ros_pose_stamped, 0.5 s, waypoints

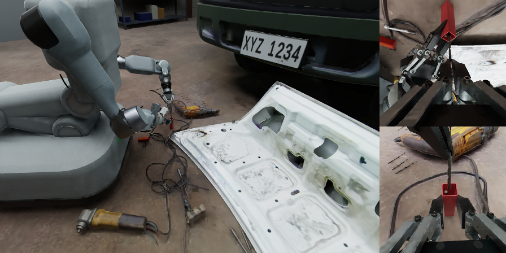R 272 296 61, 43 69 -58, 85 -53 0, 19. L 272 305 134, 14 -66 -74, 98 20 0, 4. Camera 338 -831 829, 4 81 -58, 100 -5 0
right_pose: {position: {x: 0.2717, y: 0.2957, z: 0.0606}, orientation: {x: -0.777, y: -0.429, z: -0.402, w: 0.224}}
right_gripper: {position: 0.0187}
left_pose: {position: {x: 0.2722, y: 0.3045, z: 0.1336}, orientation: {x: 0.589, y: 0.724, z: -0.227, w: 0.279}}
left_gripper: {position: 0.0037}

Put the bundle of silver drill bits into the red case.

right_pose: {position: {x: 0.2714, y: 0.2956, z: 0.0605}, orientation: {x: -0.777, y: -0.428, z: -0.403, w: 0.225}}
right_gripper: {position: 0.0000}
left_pose: {position: {x: 0.2734, y: 0.3031, z: 0.1135}, orientation: {x: 0.588, y: 0.724, z: -0.227, w: 0.280}}
left_gripper: {position: 0.0000}
